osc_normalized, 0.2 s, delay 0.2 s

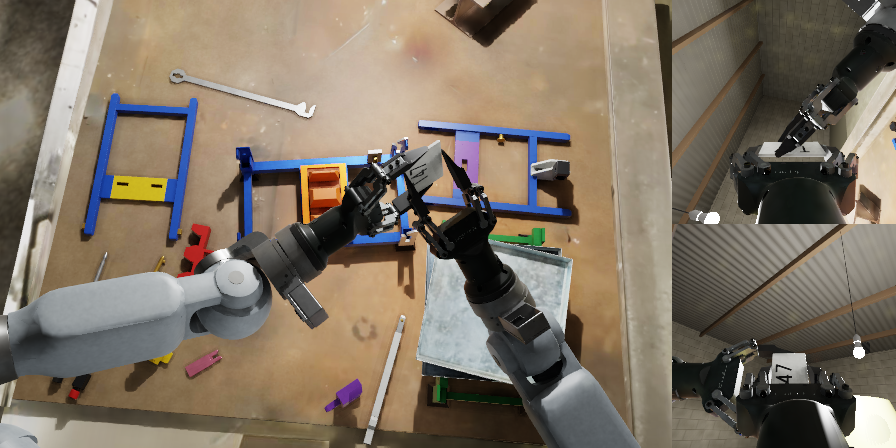R 488 -29 417, 62 55 56, 61 -78 10, 53. L 495 -32 402, 61 -78 11, -8 -20 -98, 88. Camera 156 56 1149, 32 3 -95, 8 -100 0

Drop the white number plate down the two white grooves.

[-0.004, 0.005, 0.001, 0.000, 0.000, 0.000, 0.77, 0.000, 0.007, -0.008, 0.000, 0.000, 0.000, 0.07]
